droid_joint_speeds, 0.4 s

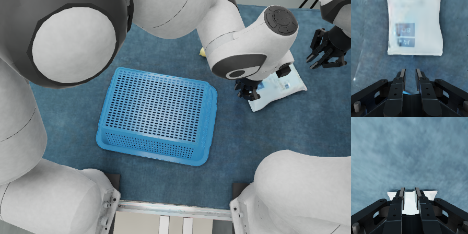R joints -35 15 13 -136 7 142 -8, 445 -401 67, -9 18 -98, -90 -44 1, 18. L joints -16 26 -35 -128 27 147 -50, 335 -174 59, 0 -1 -100, -91 -40 0, 18. Camera 1 2 804, 30 2 -95, 7 -100 0

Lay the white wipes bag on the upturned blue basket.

[-0.02, 0.12, -0.01, -0.06, 0.04, 0.19, -0.04, 0.79, -0.11, 0.15, 0.09, 0.07, 0.15, 0.06, -0.09, 0.79]
